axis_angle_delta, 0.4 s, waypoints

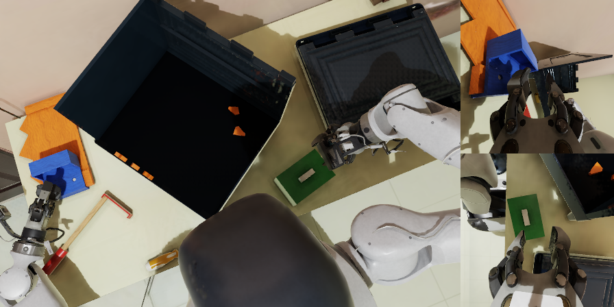R 218 -306 152, 10 64 -76, 99 -9 5, 50. L 511 350 103, 74 -67 -4, -12 -19 97, 28. Camera 169 -7 1166, 16 -10 -98, -51 -86 0

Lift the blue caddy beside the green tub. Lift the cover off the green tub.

right position: -2.3 1.2 -1.4; rotation: -0.55 0.30 0.78 14.1
left position: 1.4 0.2 -1.2; rotation: -0.74 0.64 0.20 15.0; gripper: 2.8
